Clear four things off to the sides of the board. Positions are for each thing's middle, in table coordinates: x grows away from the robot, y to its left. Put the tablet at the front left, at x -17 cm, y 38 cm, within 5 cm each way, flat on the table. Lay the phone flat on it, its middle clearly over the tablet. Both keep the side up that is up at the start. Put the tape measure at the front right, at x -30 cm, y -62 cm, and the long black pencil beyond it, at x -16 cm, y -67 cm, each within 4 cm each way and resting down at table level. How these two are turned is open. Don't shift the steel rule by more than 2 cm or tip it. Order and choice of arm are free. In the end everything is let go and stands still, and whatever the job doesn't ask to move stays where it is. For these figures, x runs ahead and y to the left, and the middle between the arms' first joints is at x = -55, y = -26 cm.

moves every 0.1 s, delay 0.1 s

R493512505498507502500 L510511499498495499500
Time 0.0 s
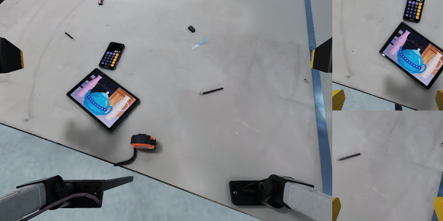C568 R590563302504586550600495501094 L413565304499589546600503497094

R486523510495513504500 L520522499497491498500
R487522509495514504500 L518520498498490498500
R489524510495518504500 L517517496500486499500
R488527511495521504500 L519517496500483499500
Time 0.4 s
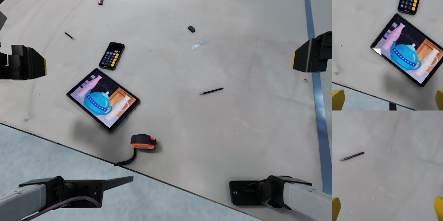C568 R585569305505589546600498494094 L419573304500592540600500500094

R490524509496519504500 L517515496500484499500
R490526510495521505500 L516517497500482499500
R488526512495522505500 L518520498500481499500
R489524511496519504500 L515516497500484499500
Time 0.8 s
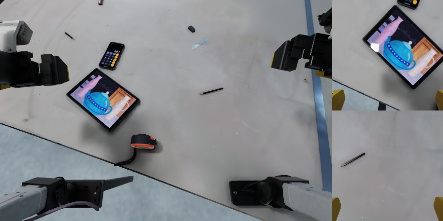C568 R580578308508592539597501478094 L427581303496593536599500511094

R488526511495521504500 L516517498500482498500
R487527512496522504500 L519521500500481498500
R488523511496519504500 L517520500500484499500
R488526510495520504500 L517523500499483499500
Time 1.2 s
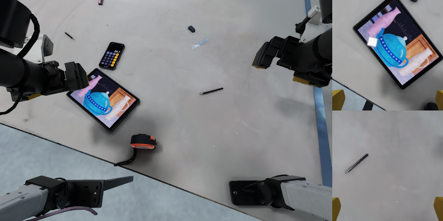C568 R575586312510595531592503461094 L435588301493594533597499523094

R486527512496521504500 L519525501499482499500
R487524511497518503500 L517522501499484499500
R487527510495519504500 L518524501498483499500
R485527512495521504500 L520525501498482499500
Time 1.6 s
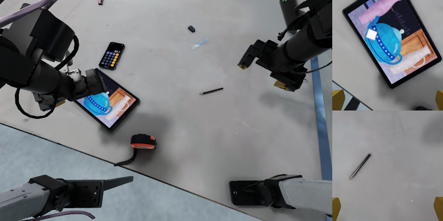C568 R570595316510597523584504445094 L442597300491596528593499536094

R487524511496518503500 L518523501499484499500
R484523513497519504500 L519525500499483499500
R483522515498520505500 L521526500499483498500
R484519515498518505500 L518523500499485499500
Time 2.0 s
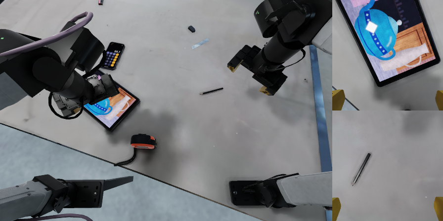C568 R567603318511598515574502433094 L448604300489597523589499546094

R482520516498519506500 L519525499498484499500
R479519519499520506500 L523526500498483498500
R480516518499517505500 L520523500498485499500
R479519517498517506500 L521524499498485498500
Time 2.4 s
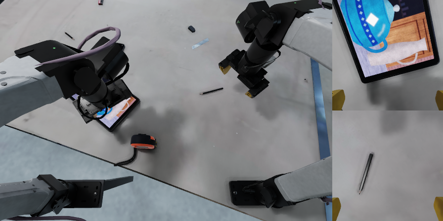C568 R562614322510599505559499419094 L456614299487598517581501559094

R480517517499517506500 L522522500499486497500
R480517517499517506500 L523522499498486497500
R485510513500512504500 L515515499498490498500
R487507513501511504500 L514511501500491498500
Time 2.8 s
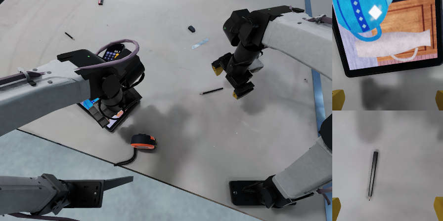C568 R557621325506600499546496411094 L462622298486598512573503568094

R487505513501510504500 L515509503501492497500
R487507513501509504500 L516510502500493497500
R488507511500507503500 L514508502500493498500
R489505510500506503500 L513505503500494498500
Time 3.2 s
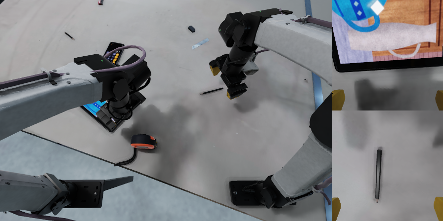C568 R555624327504600497538496408094 L465625297486599510569503572094

R489503511501506503500 L513504505501495497500
R490503510501505503500 L514503506502495497500
R490504510501505502500 L514503505502496497500
R491503510501504502500 L513502505501496498500
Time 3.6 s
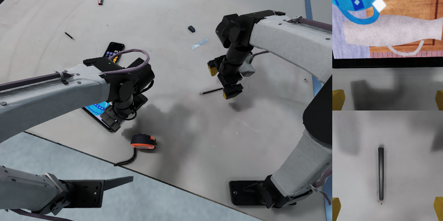C568 R553627328502600495532495406094 L467629296486599507565504576094

R492501509501503502500 L511500505501497498500
R493499508502502502500 L509498506502498498500
R494498508 L508497505502499498500
R495498508 L508497505
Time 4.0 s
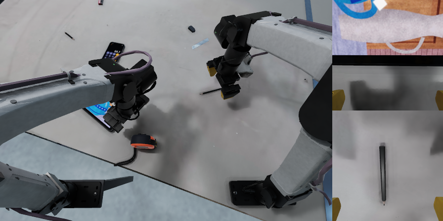C568 R553628328501600494530494405094 L468630296486599506563504577094

R495498507 L508497505
R495498507 L508497505
R496498506 L506497505
R497499504 L503498503
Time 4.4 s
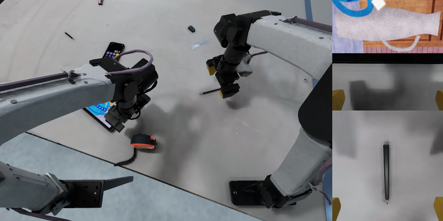C568 R552628329500600496529496405094 L469629297487599507563503577094

R499500502 L502499502
L501500501
hold
hold
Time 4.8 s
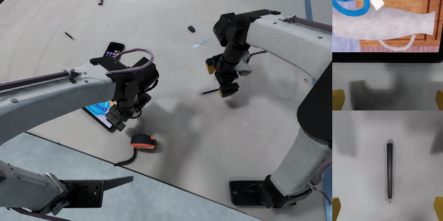C568 R551628330500600496529496404094 L470629298487599508563502578094

hold
R501510499500500500460 L500509500
R501519499500500500460 L499516501
R503524494498500499467 L496520498
R505527488495500498485 L492521493497500503500
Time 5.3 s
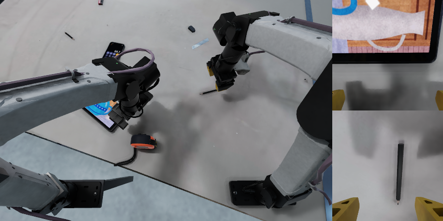C568 R551629333499600500529501404051 L472631300490599511563498578094

R506524488495500498493 L491519493497500503500
R506520489496500499500 L491517493497500502500
R506517489497500499500 L491515493497500502500
R506516489496500499500 L491514493497500503500
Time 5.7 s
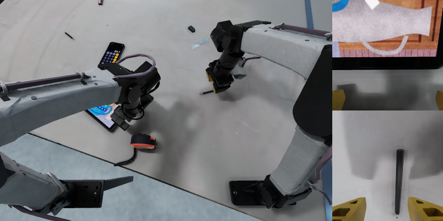C568 R551634332499600499529500404041 L472634300490599511563498578094

R506515489496500499500 L491514493497500503500
R506516490496500499500 L490514494497500503500
R506515489496500499500 L490514494497500503500
R505513489496500499500 L490511493497500502500
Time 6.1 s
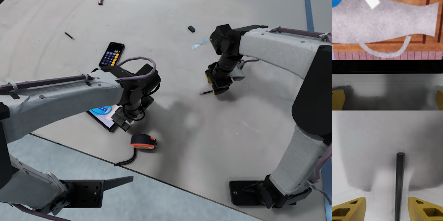C568 R551638332499600499529500404041 L472637300489599510563499578094

R505510489497500499500 L490508493497501502500
R505508490497500499500 L491506493498501502500
R505507490497500498500 L492506494498501502500
R505505491497500499500 L491505493498501502500
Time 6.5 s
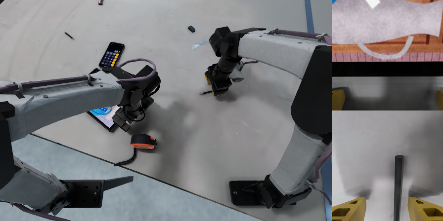C568 R551639332499600499529499404041 L472639300489599510563499578094

R506505491497500499500 L491505494498501503500
R505504493 L494503495
R503502496 L496501498
R502500498 L496501499
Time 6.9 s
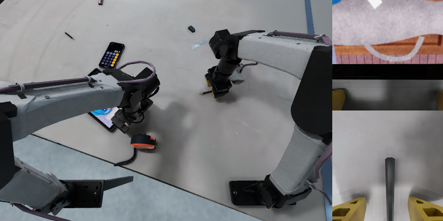C568 R551641330500600497529497404041 L471640298488599508563501577094

R502500498 L497500500
R502500498 L498499501
R502500498 L498499501
R502500498 L499499501
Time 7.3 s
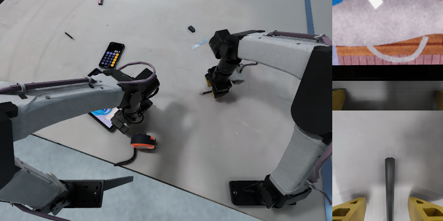C568 R551641330500600497529497404041 L470640298488599508564502577094

R502500499
R502500499
hold
hold
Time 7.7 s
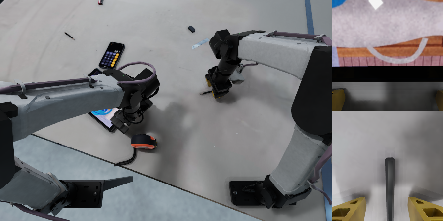C568 R551641330500600497530497404041 L470640298487599508564502577094

hold
hold
R501500500500501499460
R501500500500501499460
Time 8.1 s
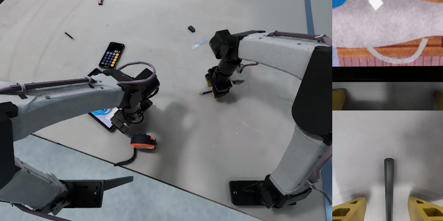C568 R552641330499600497530497404029 L470640298487599508564502577094

R500500500500500499485
R500500501500500499495
R500500501500500499495
R500500501500500499495
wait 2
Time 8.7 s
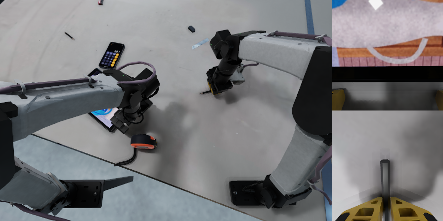C568 R552641329500600497529497404006 L470640298487599508564502577094

R499500502
R498500503
R497500502
R497500502
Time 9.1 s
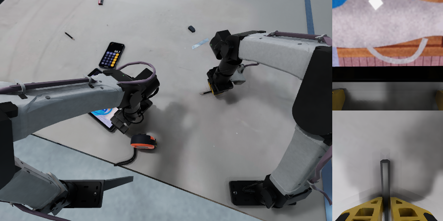C568 R553641329501600496529496404006 L470640298487599508564502577094

R497500502
R498500502
R498500502
R498500502
R499500502
R499500502
R499500501
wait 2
R498485504504500502495 L494499505
R497471507508500503495 L488499509
R505464504507500503495 L480499520500495499500
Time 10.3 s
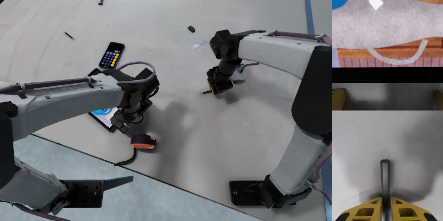C568 R552641329501600497529497404006 L469640299487599508563502577094

R513458501507500503495 L475499529500491499500
R515461500506500502495 L477500528500490500500
R522472501504500501495 L471503530500489502500
R526481501 L467505528499489504500
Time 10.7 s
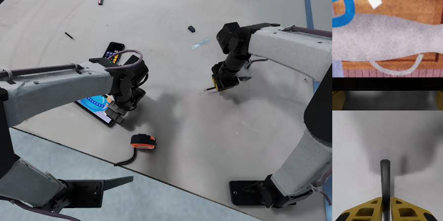C568 R554634330499600500528500404006 L465638306491599508557499582094

R531485502 L461506530498487504500
R524485501503498501495 L465507522498490505500
R524486500502497501495 L462508520498490506500
R525487498502497501495 L459510520497489506500
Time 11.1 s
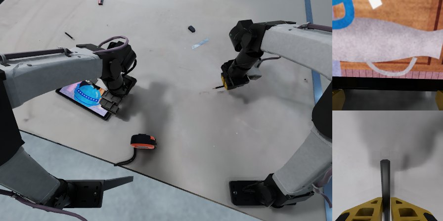C568 R564633330499600499527499404006 L458637316492599507545497589094

R531488499502498501495 L453511524498487506500
R524488499502498500495 L458512519498490507500
R523488498502497500495 L459513516497490506500
R525489499502497500495 L462512516497491504500
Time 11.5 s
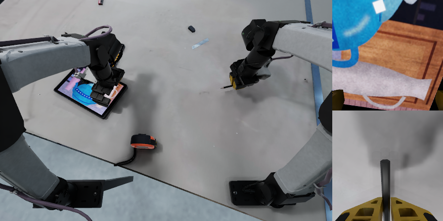C568 R572632331499600498527499404006 L447637324489599506532498595094

R531490499 L456512518497488504500
R525490499 L464512512497491503500
R524490499501497500495 L465512510496491503500
R525491500501497500495 L463512510496490502500
